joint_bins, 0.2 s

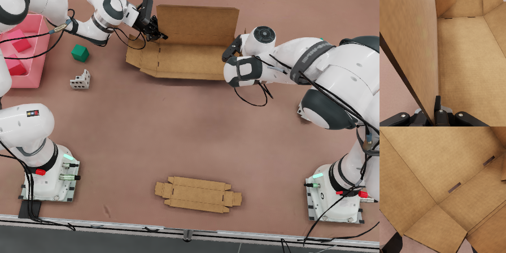R joints 84 30 -39 -132 42 161 -44, 433 -180 40, 20 5 -98, 81 -57 13, 89. L joints 19 55 -46 -106 -29 157 109, 603 160 50, 0 -76 -65, -100 2 -3, 4. Camera -302 3 1166, 39 1 -92, 7 -100 2

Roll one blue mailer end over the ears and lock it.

129 128 128 127 128 129 128 255 128 128 128 128 128 128 128 0
